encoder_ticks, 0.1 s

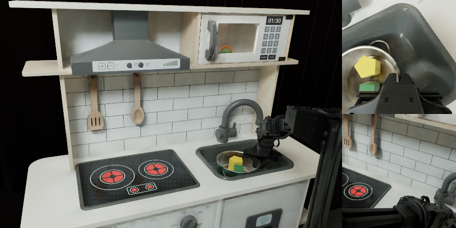R joints -28 5 23 -5 33 9, 320 -180 -9, 40 -25 -88, -55 -84 -1, 7. Camera -210 351 410, 84 -40 -37, -42 -91 4
1727,2109,2306,1990,2427,2147,7

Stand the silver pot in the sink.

1728,2120,2309,1980,2424,2161,0
